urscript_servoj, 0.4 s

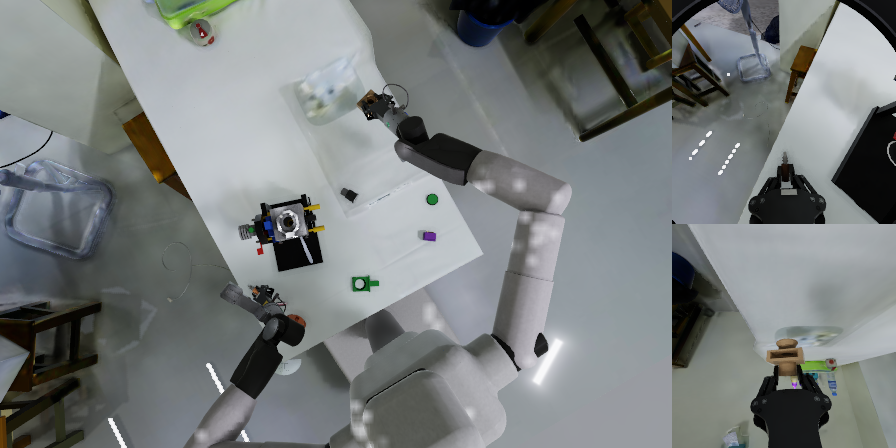R joints 95 46 -128 -70 -58 -14 20, 650 -339 117, 70 -3 -72, 5 100 1, 32. L joints -54 57 96 -117 -115 -10 70, 375 246 16, 47 19 -86, 37 -93 0, 14. Camera 352 -34 1318, 5 -2 -100, -55 -84 -1
servoj([1.6515, 0.7966, -2.2257, -1.2303, -1.0052, -0.2464, 0.3488]) # right
rq_move(139) # right
servoj([-0.9427, 1.0013, 1.6744, -2.0422, -2.0023, -0.1807, 1.2231]) # left
rq_move(204) # left

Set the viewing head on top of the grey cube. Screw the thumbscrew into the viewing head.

servoj([1.7510, 0.8681, -2.2381, -1.4081, -1.0735, -0.2744, 0.3459]) # right
rq_move(255) # right
servoj([-0.9487, 1.0010, 1.6816, -2.0422, -2.0033, -0.1819, 1.2218]) # left
rq_move(255) # left
